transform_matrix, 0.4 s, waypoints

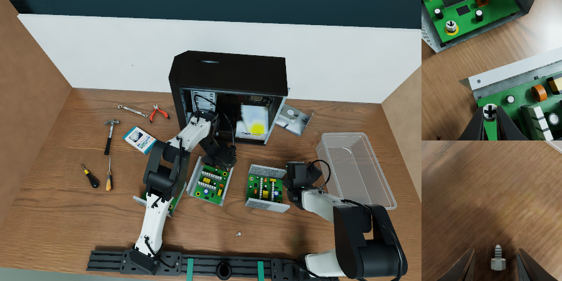R 315 -293 19, 47 -41 -78, -67 -74 -2, 33. L 342 13 74, -37 -53 -76, -83 55 2, 10. Camera 6 48 870, 50 3 -87, 6 -100 0
right matrix: 0.570 -0.674 0.471 0.315 -0.536 -0.739 -0.408 -0.293 0.623 -0.019 -0.782 0.019; gripper: 0.033
left matrix: -0.411 -0.833 -0.370 0.342 -0.645 0.553 -0.528 0.013 0.644 0.022 -0.765 0.074; gripper: 0.010

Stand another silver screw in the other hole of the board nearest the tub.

right matrix: 0.578 -0.672 0.463 0.312 -0.532 -0.740 -0.411 -0.292 0.619 -0.008 -0.785 0.016; gripper: 0.034
left matrix: -0.411 -0.833 -0.371 0.342 -0.645 0.553 -0.527 0.013 0.644 0.022 -0.764 0.074; gripper: 0.004
